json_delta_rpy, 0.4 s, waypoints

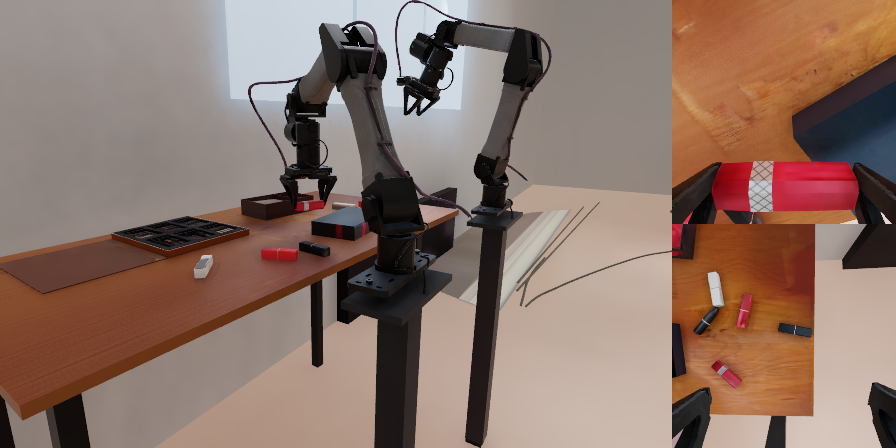R 277 -356 307, 45 0 -89, -1 -100 0, 90. L 342 103 84, 1 -1 -100, -48 -88 0, 73. Camera -290 914 287, 54 -80 -24, -83 -56 0

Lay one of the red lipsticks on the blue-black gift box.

{"left": {"position": {"x": -35.5, "y": -104.5, "z": 14.9}, "rotation": {"roll": 0.5, "pitch": 0.6, "yaw": -42.2}, "grip": 0.74}}
